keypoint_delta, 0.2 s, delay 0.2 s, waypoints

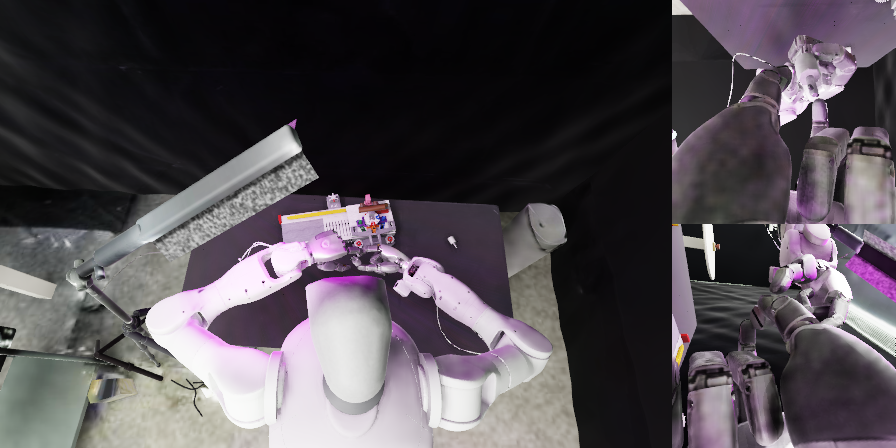R 66 1109 352, -96 0 -28, 25 -48 -84, 17, tips -41 -83 196, -42 -109 197, -26 -79 97, -5 -80 91, 14 -85 82. L 44 1074 352, 55 84 2, 63 -43 64, 37, tips -45 79 194, -44 126 195, -22 83 95, -3 85 90, 15 90 78. Camera 1301, -1 91 40, 100 1 0

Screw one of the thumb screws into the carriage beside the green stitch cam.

R500500501505492485497508514t500501500i500500500r500500500 L507505504501501497492504494t500500500i500499500m500500500
